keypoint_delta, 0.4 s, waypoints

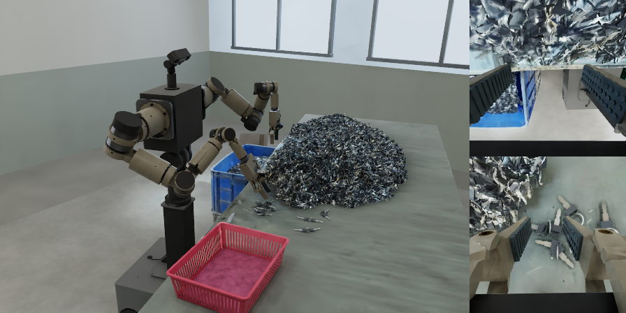R 135 757 1617, 51 86 6, -29 24 -92, 38. L 223 733 2244, 2 100 -3, -36 -2 -93, 76. Camera 820, 0 34 94, 100 0 0

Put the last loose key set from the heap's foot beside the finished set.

R492489500501499504499501496
